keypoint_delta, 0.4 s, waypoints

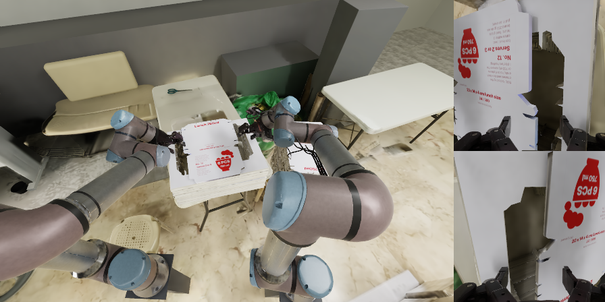R 78 727 664, -53 82 24, -85 -49 -19, 76. L -254 728 594, 47 85 25, -84 51 -17, 70. Camera 958, -2 79 62, 100 2 0

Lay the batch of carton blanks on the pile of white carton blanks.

R468502515474500479480474482 L514502523534490503515477499
